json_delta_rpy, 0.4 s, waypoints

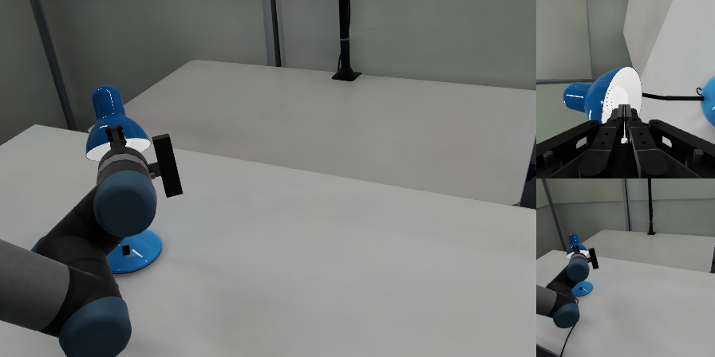R 576 80 280, 63 74 -25, -16 -19 -97, 1. Camera 11 -633 747, 68 50 -53, 54 -84 -10

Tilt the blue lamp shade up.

{"arm": {"position": {"x": 5.3, "y": 5.6, "z": 52.5}, "rotation": {"roll": 0.6, "pitch": -0.1, "yaw": 0.1}, "grip": 0.00}}
